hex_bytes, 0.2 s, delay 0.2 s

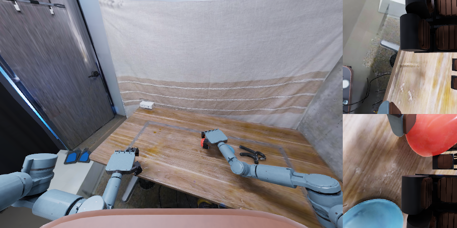R 241 644 539, 0 100 -1, -24 -1 -97, 41, tips -67 -74 106, -86 -136 118, -56 -134 113, -14 -82 61, 5 -92 52. L -202 591 347, 1 100 -1, -41 1 91, 90, tips -76 64 114, -95 166 113, -71 179 110, -12 83 61, 8 92 53. Base. Camera 686, 0 58 81, 100 0 0

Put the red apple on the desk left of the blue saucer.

8007FF8228028097FFDCF8008008008008008008008008008008008008008008008008008008008008005F3800800800800800800800800800800800800800800800800800800
